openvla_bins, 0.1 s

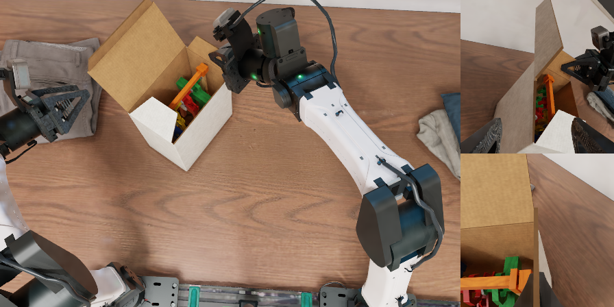R -30 -192 786, -73 -28 63, 60 -72 36, 3. L -271 -106 699, 71 -56 42, 65 28 -71, 49. Camera 921, 0 -30 -96

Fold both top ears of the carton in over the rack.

128 128 128 128 128 128 0 128 128 128 128 128 128 136
